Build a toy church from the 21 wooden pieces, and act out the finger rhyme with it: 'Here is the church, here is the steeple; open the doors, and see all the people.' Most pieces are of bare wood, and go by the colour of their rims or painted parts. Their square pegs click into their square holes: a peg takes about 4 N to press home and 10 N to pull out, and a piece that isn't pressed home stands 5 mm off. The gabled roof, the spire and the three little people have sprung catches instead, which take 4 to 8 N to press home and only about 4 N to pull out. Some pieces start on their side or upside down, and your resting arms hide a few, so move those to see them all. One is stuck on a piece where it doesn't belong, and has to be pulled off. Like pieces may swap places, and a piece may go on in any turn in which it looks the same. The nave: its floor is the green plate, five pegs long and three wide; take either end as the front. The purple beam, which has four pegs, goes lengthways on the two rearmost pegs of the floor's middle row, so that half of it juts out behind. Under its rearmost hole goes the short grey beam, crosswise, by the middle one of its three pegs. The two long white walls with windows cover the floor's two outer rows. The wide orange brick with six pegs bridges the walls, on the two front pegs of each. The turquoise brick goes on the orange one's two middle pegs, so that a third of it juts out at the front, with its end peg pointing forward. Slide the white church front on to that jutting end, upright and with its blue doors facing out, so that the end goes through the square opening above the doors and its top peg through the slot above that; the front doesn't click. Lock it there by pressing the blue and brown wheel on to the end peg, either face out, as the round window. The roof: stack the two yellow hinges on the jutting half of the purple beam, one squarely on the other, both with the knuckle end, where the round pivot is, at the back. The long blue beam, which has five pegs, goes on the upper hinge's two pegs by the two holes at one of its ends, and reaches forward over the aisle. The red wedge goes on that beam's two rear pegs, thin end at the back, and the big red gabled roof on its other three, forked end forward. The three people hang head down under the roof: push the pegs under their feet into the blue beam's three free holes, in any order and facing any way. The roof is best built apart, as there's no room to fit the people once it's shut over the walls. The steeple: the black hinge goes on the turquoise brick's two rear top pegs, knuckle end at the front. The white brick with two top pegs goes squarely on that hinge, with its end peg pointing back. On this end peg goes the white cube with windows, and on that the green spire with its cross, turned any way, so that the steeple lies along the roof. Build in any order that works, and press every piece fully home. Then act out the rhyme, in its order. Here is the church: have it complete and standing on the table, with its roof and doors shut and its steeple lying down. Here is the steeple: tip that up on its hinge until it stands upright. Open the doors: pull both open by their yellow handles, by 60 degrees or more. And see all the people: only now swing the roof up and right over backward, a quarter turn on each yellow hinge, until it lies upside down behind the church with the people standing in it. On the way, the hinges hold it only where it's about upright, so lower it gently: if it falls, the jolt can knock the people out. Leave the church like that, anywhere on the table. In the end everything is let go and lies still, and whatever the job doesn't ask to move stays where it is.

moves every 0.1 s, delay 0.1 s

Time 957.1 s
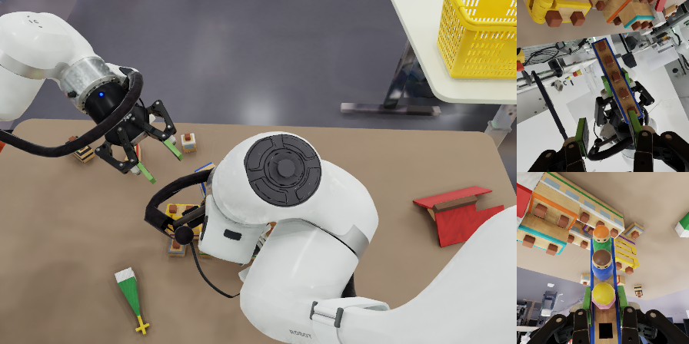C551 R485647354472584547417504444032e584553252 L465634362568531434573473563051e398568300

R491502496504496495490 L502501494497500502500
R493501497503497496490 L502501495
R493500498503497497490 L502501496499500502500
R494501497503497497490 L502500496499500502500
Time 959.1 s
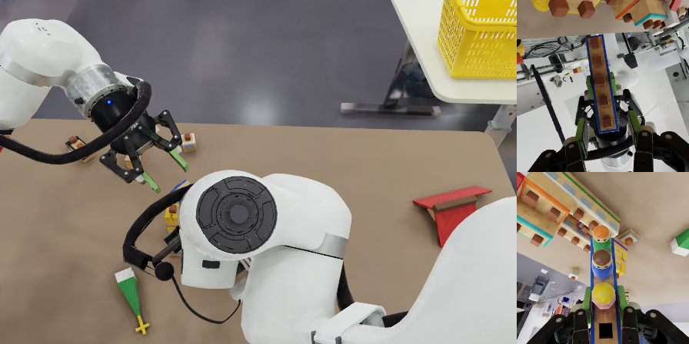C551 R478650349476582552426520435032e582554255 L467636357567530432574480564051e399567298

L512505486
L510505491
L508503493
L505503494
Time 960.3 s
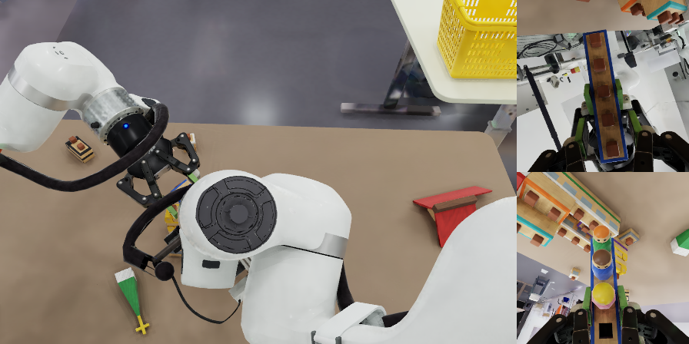C551 R478650349476582552426520435032e582554255 L476639347568529433573480565051e400564293

hold
hold
L500500500500500500460
L500500500500500500460
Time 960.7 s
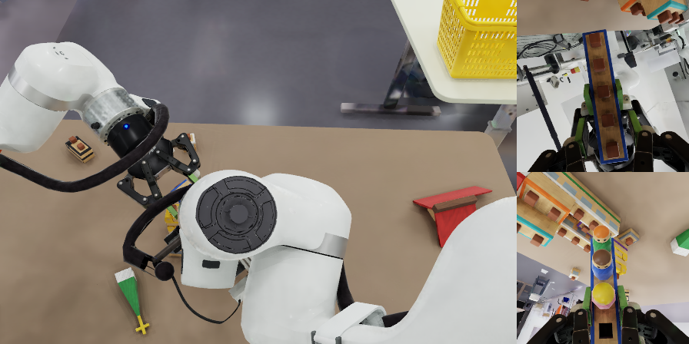C551 R478650349476582552426520435032e582554255 L476639347568529433573480565049e400564292

L500500500500500500460
L500500500500500500463
L499500500500501500469
L499500500500501500469
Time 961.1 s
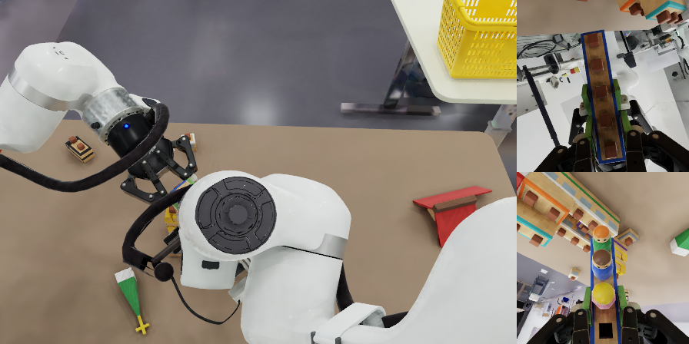C551 R478650349476582552426520435032e582554255 L476639347568529433573480565032e400564292

R500500501500500500514 L499500500500501500469
R500499500500500500511
R500499500500500500511
R500499500500500500507
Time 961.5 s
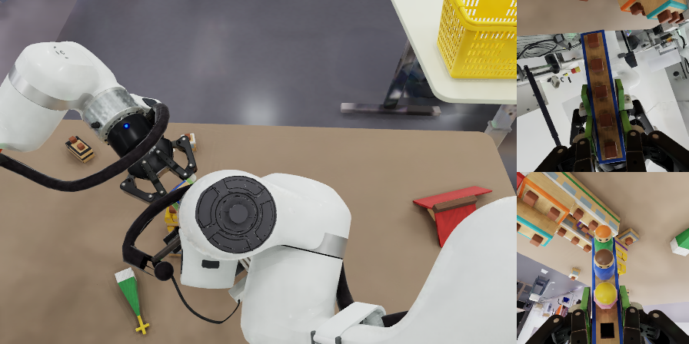C551 R478649350476582552426520436040e582554255 L476639347567529432574480564032e400564293

R500498497 L500502503
R501495495 L499505504
R504486489 L497512508501500500490
R507480485 L496516511503500499490
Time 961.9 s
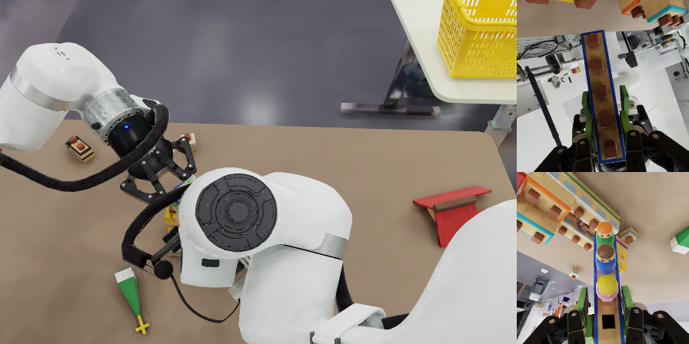C551 R478648349476582552426520435043e582554255 L475640348567529432574480564032e400564294

R508477482499501500500 L496513511507501497490
R507480481498502500500 L496509508511502496490
R505485482496504501500 L498503505515503495490
R504488482495505502500 L499500503517504494490
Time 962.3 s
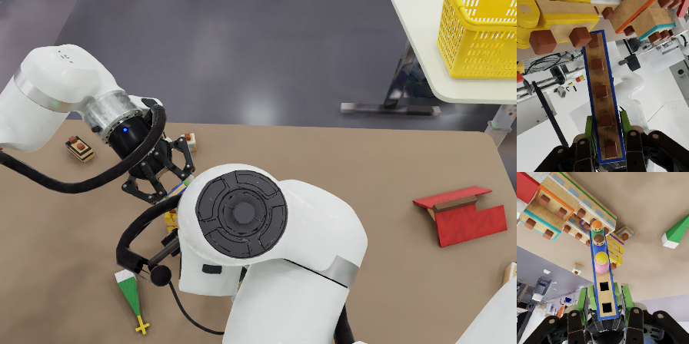C551 R481639342477583552424519437043e585553241 L474645352567534434574468559032e400566296

R503493481493506503500e511499494 L500500501517504494490
R502495482493508503500e510499498 L499500502518504494490
R501498483493509502500 L499500502518505494490
R499498483493509502500 L499500502517505495490
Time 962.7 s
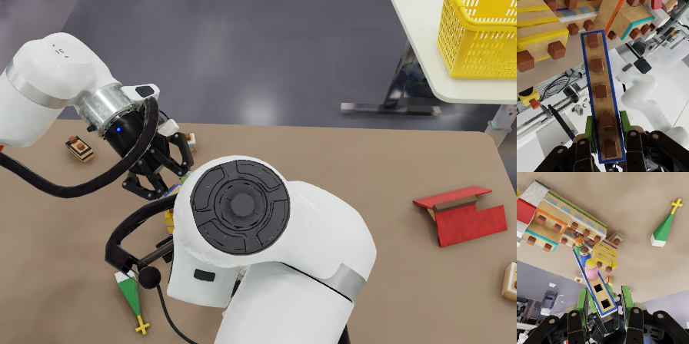C551 R482636336479586547419511443043e588553238 L473645353567541439573450546032e400563292

R500497482493509502500 L499501502517506495490
R500498483493509502500 L499501502517506495490
R499499484493508502500 L499500502517506495490
R499499485494507502500 L499500502517506495490
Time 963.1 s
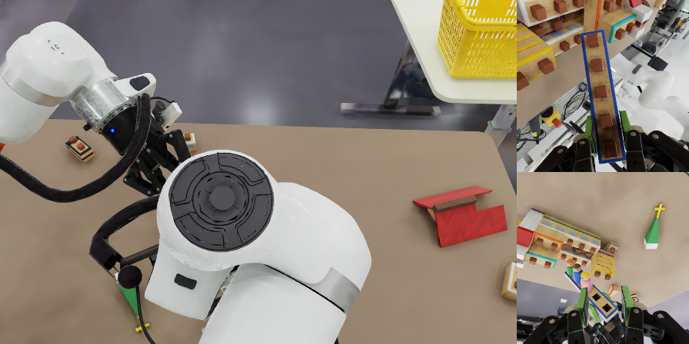C551 R482636329482589541411504454043e589553236 L473645355566550444571434525032e400561288

R499498486494507501500 L499500502517507496490
R500498486495508501500 L499500502518507496490
R499498487495507501500 L499500503518508496490
R500499488495507501500 L499501502517508496490
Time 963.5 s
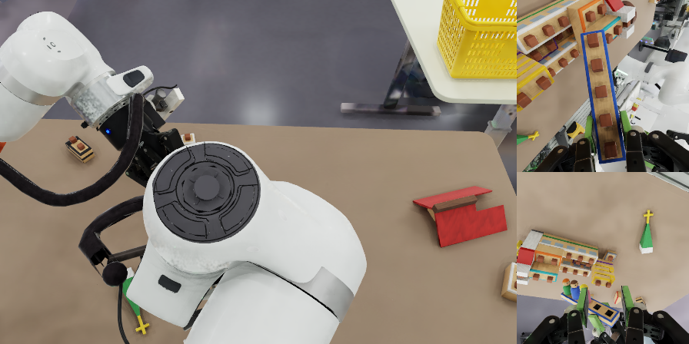C551 R481635323484592535406498465043e589553235 L472644356564559452566425496032e399559282

R500499488496506501500 L499501502516508497490
R499498490497505501500 L499500503517508497490
R499499491497504501500 L498500502517508497490
R500500492497504500500 L498500502517509497490
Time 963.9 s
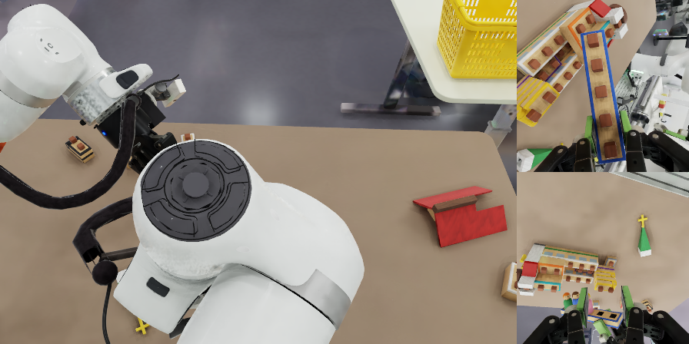C551 R481635320486594532404495472043e589553234 L472644358563565458560425473032e399557278

R499499493497504500500 L499501502517509498490
R499499492497504500500 L500500503516509498490
R498500494498503501500 L499500502516510498490
R499500497 L498500503516510498490
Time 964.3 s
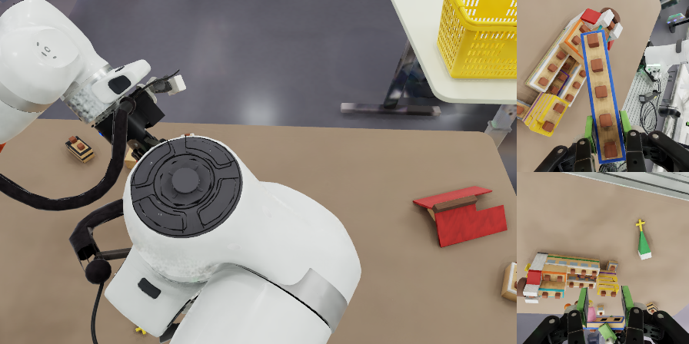C551 R481634317487595529403494478043e589553234 L471644359560572466549433444032e399555273

R499500498 L498500503517510499490
R499500497499501500500 L499499502517510499490
R499500497 L499500502516510500490
R499500497 L499501503516510500490
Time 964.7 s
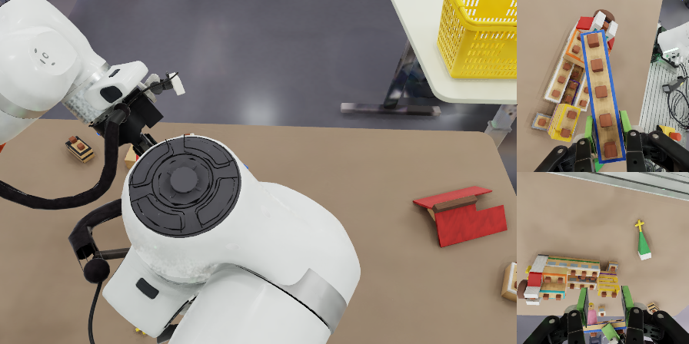C551 R481634316488595529402493480043e589553234 L471644360558578475537448423032e398554268

L498500503516511500490
R499501498499501501500 L498500502515511500490
L498500502515511501490
L499500503516511502490
